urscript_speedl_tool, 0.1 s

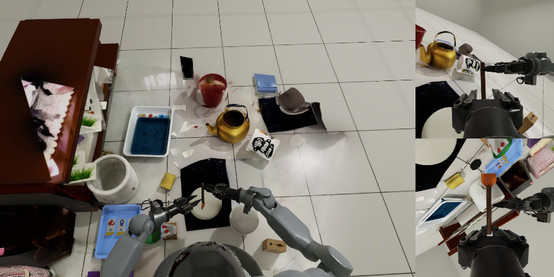R -20 1205 388, -92 24 30, -39 -54 -75, 12. L -51 1235 340, 79 35 50, 61 -47 -64, 37. Camera 1542, 0 88 48, 100 0 0

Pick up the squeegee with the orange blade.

speedl(in_tool([0.005, 0.002, 0.000, 0.00, 0.00, 0.00]), a=5) # right
rq_move(255) # right
speedl(in_tool([-0.009, -0.011, 0.070, 0.00, 0.00, 0.00]), a=5) # left
rq_move(159) # left
